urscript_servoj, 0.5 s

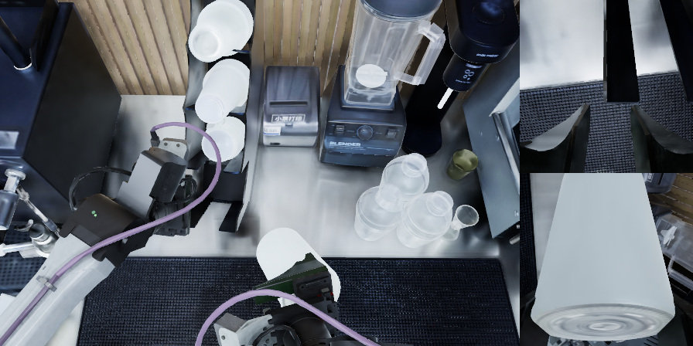R joints 88 84 93 -78 45 -27, 141 -53 302, 72 23 -66, 64 17 75, 75. L joints -30 76 74 -55 -12 -20, 279 178 210, 57 -7 -82, -11 -99 1, 33. Camera -3 4 948, 45 3 -89, 3 -100 -2
servoj([1.5406, 1.4632, 1.6200, -1.3551, 0.7892, -0.4678]) # right
rq_move(35) # right
servoj([-0.5159, 1.3308, 1.2978, -0.9656, -0.2180, -0.3489]) # left
rq_move(159) # left

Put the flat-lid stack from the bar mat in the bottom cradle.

servoj([1.5452, 1.4360, 1.6064, -1.3727, 0.8345, -0.4484]) # right
rq_move(151) # right
servoj([-0.5374, 1.3140, 1.2649, -0.9643, -0.2609, -0.3693]) # left
rq_move(160) # left
